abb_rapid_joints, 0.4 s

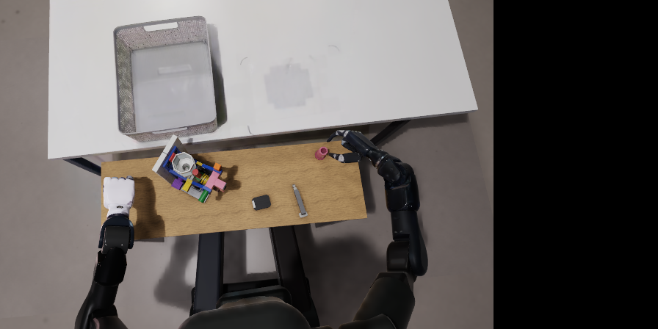R joints -22 -38 6 31 -6 -13 34, 459 -320 -3, 10 95 -30, 99 -9 6, 35, tips -55 87 161, -59 141 173, -48 91 112, -66 101 104, -85 106 97. L joints -15 34 -13 -21 81 3 -56, 419 308 18, 16 30 -94, 96 -26 8, 55, tips -5 85 164, -6 160 170, 13 109 112, 26 107 111, 47 108 113. Camera 208 -24 1061, 22 -3 -97, -16 -99 -1
T_ROB_R: MoveAbsJ [-22.0,-38.5,5.5,31.0,-6.3,-13.2,34.3], vmax, fine, tool0;
T_ROB_R: g_MoveTo 35.2;
T_ROB_R: Set_thumb [-55.0,86.6,160.7];
T_ROB_R: Set_index [-59.1,140.5,172.6];
T_ROB_R: Set_middle [-48.0,90.7,112.0];
T_ROB_R: Set_ring [-65.8,100.6,103.9];
T_ROB_R: Set_little [-84.5,105.7,96.6];
T_ROB_L: MoveAbsJ [-15.0,33.7,-12.8,-20.7,81.0,3.4,-56.4], vmax, fine, tool0;
T_ROB_L: g_MoveTo 54.9;
T_ROB_L: Set_thumb [-4.8,84.6,163.5];
T_ROB_L: Set_index [-6.0,159.7,170.2];
T_ROB_L: Set_middle [12.7,109.1,112.4];
T_ROB_L: Set_ring [26.4,106.5,111.1];
T_ROB_L: Set_little [46.8,108.4,113.3];

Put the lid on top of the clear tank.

T_ROB_R: MoveAbsJ [-22.7,-34.1,5.2,25.2,-2.6,-12.4,35.1], vmax, fine, tool0;
T_ROB_R: g_MoveTo 40.8;
T_ROB_R: Set_thumb [-54.9,87.3,160.5];
T_ROB_R: Set_middle [-48.0,90.7,111.9];
T_ROB_L: MoveAbsJ [-11.0,33.6,-9.6,-25.3,74.2,3.4,-48.5], vmax, fine, tool0;
T_ROB_L: g_MoveTo 9.0;
T_ROB_L: Set_middle [12.6,109.2,112.4];
